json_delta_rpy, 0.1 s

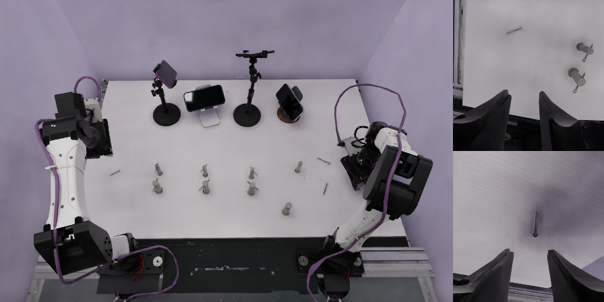R 248 -448 37, -1 -1 -100, 40 -92 0, 37. L 266 372 222, 49 10 -87, 21 -98 0, 30. Camera -183 13 960, 52 0 -85, 0 -100 0

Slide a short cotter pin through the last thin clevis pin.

{"right": {"grip": 0.43}}
